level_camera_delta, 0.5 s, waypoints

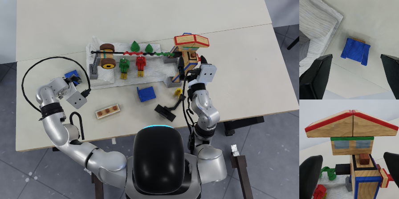R 144 797 407, -14 2 99, 94 30 12, 76. L -295 920 350, 1 93 37, -77 24 -60, 61. Camera 1013, 0 95 31, 100 0 0

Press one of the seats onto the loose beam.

R500500500500500500501 L496518513507524538501
